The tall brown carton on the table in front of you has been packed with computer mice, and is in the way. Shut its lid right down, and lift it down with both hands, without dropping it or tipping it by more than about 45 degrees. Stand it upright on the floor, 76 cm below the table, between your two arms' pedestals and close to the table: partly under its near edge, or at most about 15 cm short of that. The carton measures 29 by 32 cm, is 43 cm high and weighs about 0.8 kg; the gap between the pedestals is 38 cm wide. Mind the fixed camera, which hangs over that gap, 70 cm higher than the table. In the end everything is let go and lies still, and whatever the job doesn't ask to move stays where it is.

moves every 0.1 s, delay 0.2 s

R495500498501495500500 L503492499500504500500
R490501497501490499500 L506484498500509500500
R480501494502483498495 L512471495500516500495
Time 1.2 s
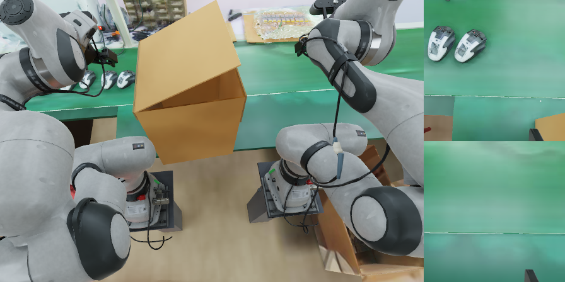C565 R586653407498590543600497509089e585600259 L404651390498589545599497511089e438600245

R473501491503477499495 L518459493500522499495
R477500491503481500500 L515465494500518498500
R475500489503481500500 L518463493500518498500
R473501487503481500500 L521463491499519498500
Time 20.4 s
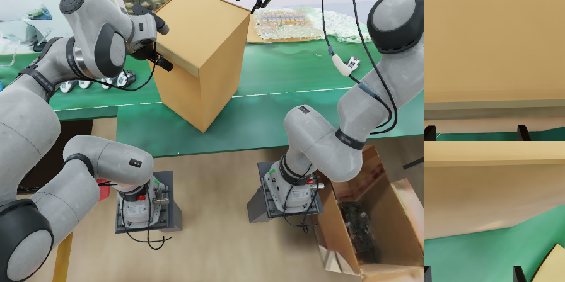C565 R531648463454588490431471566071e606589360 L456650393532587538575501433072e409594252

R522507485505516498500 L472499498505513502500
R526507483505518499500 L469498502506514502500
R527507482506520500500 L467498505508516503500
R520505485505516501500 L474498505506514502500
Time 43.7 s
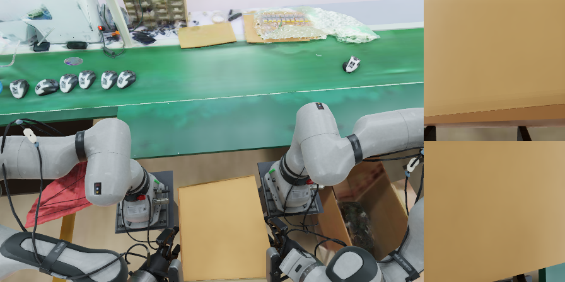C565 R544715268463567564493429570071e653629301 L470714258535566566506569428072e352632278

R447517491500491510500 L549525506502505494500
R447523490499491510500 L549531506502505494500
R446515490500491510500 L549522506502505494500e508532466
R446517490500491511500 L548524507502505494500
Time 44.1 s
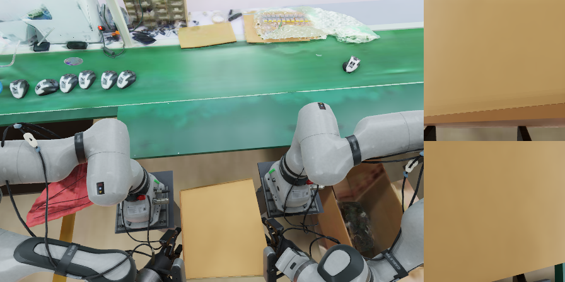C565 R544728268463568564492430571071e652629296 L471728258535566566507569428072e354633272

R446519490500491511500 L549525506502505494500
R446524490500491511500 L549531506502506494500
R446516490501491511500 L549522506503506494500
R446518491501491511500 L549524506503505494500
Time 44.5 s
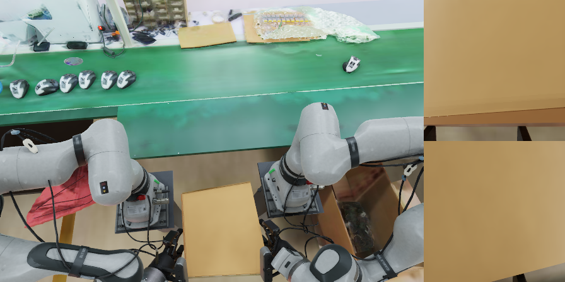C565 R544740268463568563492430571071e650632290 L470739259534567566507568427072e356636266

R445521490501491511500e496545475 L549527505503505494500
R445526490501491511500e495549474 L548533504502505494500
R445518491501491511500 L548525505502505494500
R445520491501492511500 L548527505502506494500
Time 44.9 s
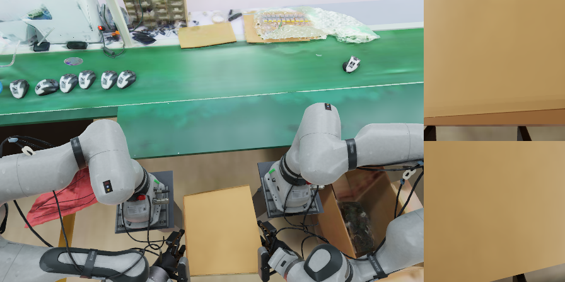C565 R545750268463569563492430571071e649635284 L471749259534567566506569427072e358640261

R444523491501492511500 L548529505502506494500
R444529491501491511500 L547534504502506494500
R443521491501491511500 L547526504502505495500e516539476
R443523492501491511500 L547528504502505495500e519538475
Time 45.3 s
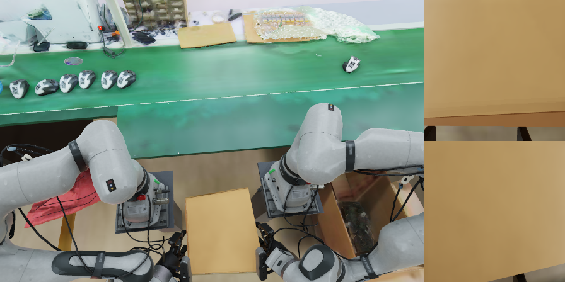C565 R545761268464569563492430571071e647640279 L471761259534567566506569428072e361646257

R443526492501491511500 L547531504501505495500
R443531491501491511500e488551480 L547536503501505495500
R443523492501491511500e487544482 L546528504501505495500
R443525493501492510500 L546530504501505495500e522537479
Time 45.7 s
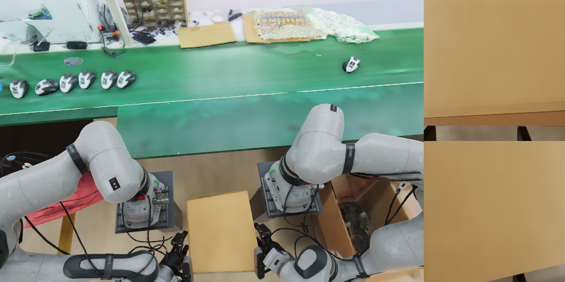C565 R546775268463568563492430571071e645648274 L471774259533567567506569428072e365653251

R443526493501492510500 L546532505501506495500e524536479
R443531493501491510500 L546536505500505495500
R443523493501491510500e484542486 L546527504501505496500
R442526496501491510500e482543486 L546528505501505496500
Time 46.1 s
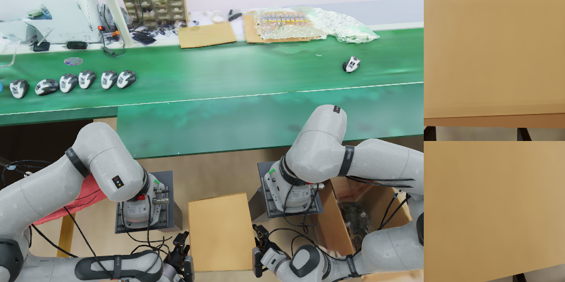C565 R546786268463568563492430571071e641654268 L472786260533567566506569428072e369659247

R442528496501491510500 L546531505501506495500e527535483
R443532497501491509500 L546536506501506495500e529538483
R442523496501491509500 L545527506501506495500
R441525499501491510500e480542490 L544528507501505496500
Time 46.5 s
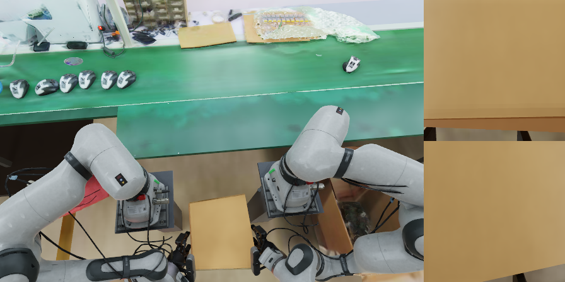C565 R546798269464569563493431572071e637660264 L472798261533567566505569428072e375665243

R442528500501491510500e478543491 L545530508501506495500
R442533502501491509500 L545535509501506495500e529539491
R443524500501491508500 L545526508501506495500e528532490
R442524506501491509500 L544527513501506495500
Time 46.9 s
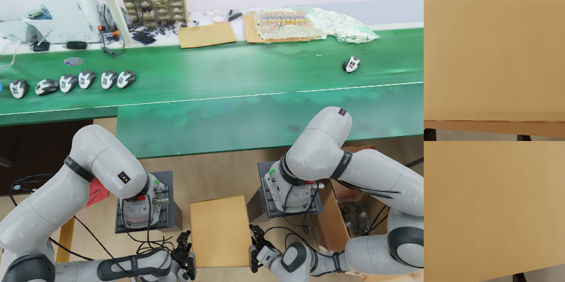C565 R546808270463569563493431572071e633666261 L472808263532567566506569428072e379671241

R441525510501490509500e481542499 L544527517501506496500
R441528514501490509500e479544500 L544530521501506496500e527536497
R441520511501490509500 L544521518501506496500e525529496
R442519513501491508500 L542521519501505496500
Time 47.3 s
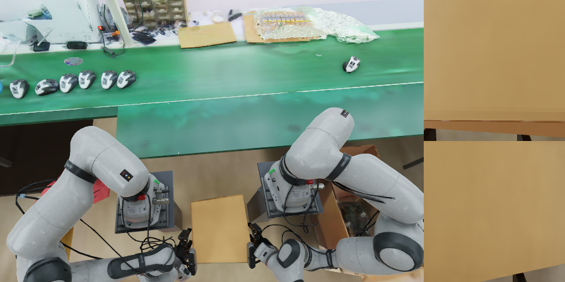C565 R546819274463569563493431572071e628674259 L472819267533567566506569428072e385678239

R443517513501491508500 L540519519501505497500
R444516513501491508500e482533502 L538518518500505497500
R444509508501491508500e483526501 L538511514500505497500
R447507506501492507500 L537509512500504498500
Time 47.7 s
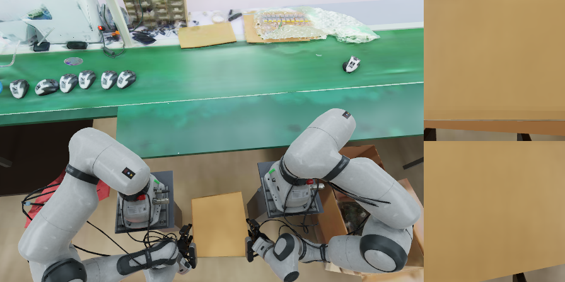C565 R545828280463569563493430572071e624680258 L471828273533567567505569428072e390683238

R450505504500492506500 L535506510500504498500
R451504503500492506500 L534506508500504498500
R453502503500493506500 L533505508500503497500
R454501503501493506500 L532503507500503498500
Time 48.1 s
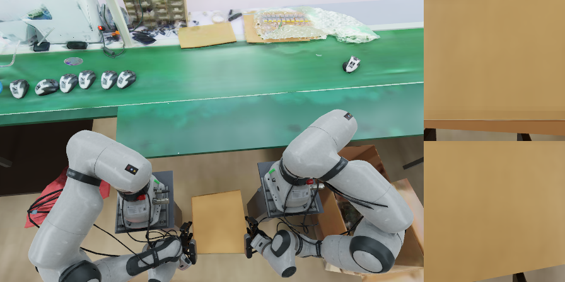C565 R545834283463569562492431572071e619683256 L471834276533568566504569427072e399685235

R454498502501493506500 L532500506500503498500
R455497502501493506500 L530499505500503498500
R456497502501494506500 L529499505500503498500
R457498503501494506500 L528500505500503498500
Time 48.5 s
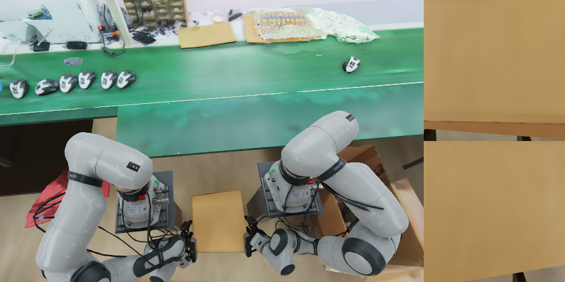C565 R545837284463569562492431572071e616684254 L471837278532568566504568427072e403686234

R458499503501494506500 L527501505500502498500
R459497503501494506500 L527499504
R459496502500494506500 L528497501
R460496500500494506500 L529496499500502498500
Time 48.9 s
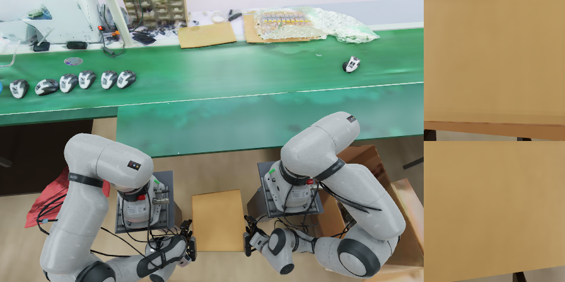C565 R544838285463569562492431572071e613684253 L470838279532568566504568427072e406686233

R462495500500494505500 L530495499500503498500
R462495500500494505500 L530495499500503498500
R462495500500494505500 L530495500500503498500
R462495500500495505500 L530495499500503498500
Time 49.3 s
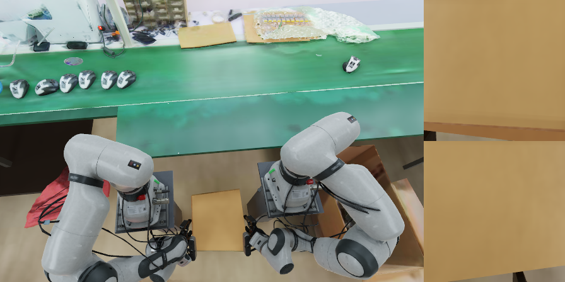C565 R544838285463569562492431572071e612684253 L470838279532568566504568427072e407686233

R462495500500495505500 L530495500500503498500
R471497500500496504500 L521497498500501499500
R481498500500497503500 L512499497500500500500
R489499499500498502500 L503499496500499501500
R498499498500499501500 L495500494500498502500
R505498496 L488498491
R513496494 L481497488
R517490490 L477491483
R518484487 L474485478
R515471479502500503500 L473473469
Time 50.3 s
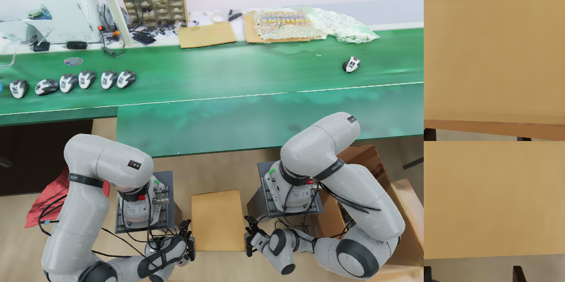C565 R547838284464570562491431572071e613683252 L468839279532568566504568427072e406686233

R512460475502500503500 L475463463500497501500
R507448469503500504500 L481450458500497501500
R502438465503500504500 L488440455500497501500
R499435467503500503500 L492436457501496501500
